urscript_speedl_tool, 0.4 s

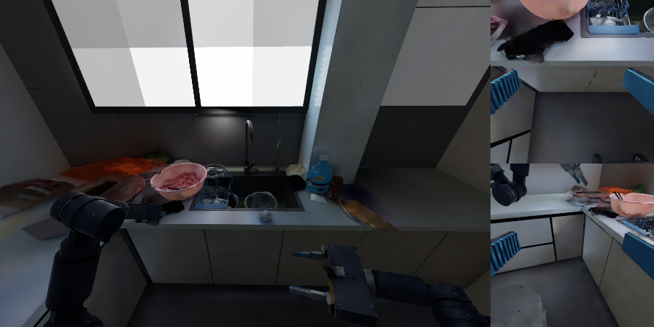R 136 476 264, -93 22 29, 30 0 96, 92. L -365 469 471, 0 74 68, 100 1 0, 92. Base. Head 0 28. Camera 690, 0 47 88, 100 1 0

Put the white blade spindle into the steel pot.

speedl(in_tool([0.000, 0.000, 0.000, 0.00, 0.00, 0.00]), a=5) # right
rq_move(2) # right
speedl(in_tool([0.000, 0.000, 0.000, 0.00, 0.00, 0.00]), a=5) # left
rq_move(1) # left
set_base([0.042, -0.024, 0.000])
set_head([0.00, 0.00])
